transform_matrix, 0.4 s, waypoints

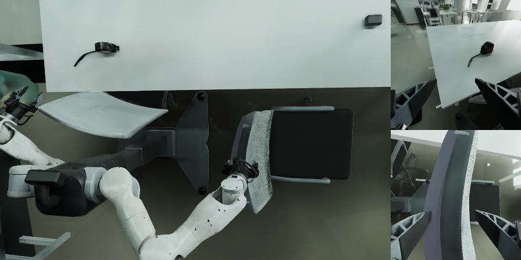R 42 -645 184, 26 -13 -96, 3 -99 14, 80. L 360 397 148, 76 -33 -56, -39 -92 2, 80. Camera 322 -642 1306, -12 18 -98, -1 -98 -18
right matrix: 0.966 0.029 0.258 0.042 0.064 -0.990 -0.129 -0.645 0.251 0.142 -0.957 0.184; gripper: 0.080
left matrix: 0.522 -0.389 0.759 0.360 -0.206 -0.921 -0.331 0.397 0.828 0.016 -0.561 0.148; gripper: 0.080

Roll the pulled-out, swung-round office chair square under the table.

right matrix: 0.966 0.030 0.258 0.047 0.066 -0.989 -0.130 -0.648 0.251 0.143 -0.957 0.164
